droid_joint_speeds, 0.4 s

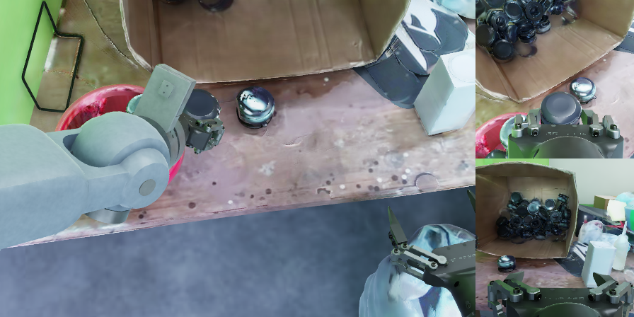R joints -98 81 34 127 9 -14 -5, 421 -219 151, 95 12 -28, 13 -99 0, 103. L joints -39 -55 98 -101 -110 13 -31, 593 63 119, 59 -26 -76, -53 -84 -13, 60. Camera 117 51 967, 42 -4 -90, -9 -100 0

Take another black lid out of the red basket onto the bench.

[0.00, 0.00, 0.00, 0.00, 0.00, 0.00, 0.00, 0.00, 0.77, -0.32, -0.19, 0.19, 0.21, -1.02, -0.64, 0.55]
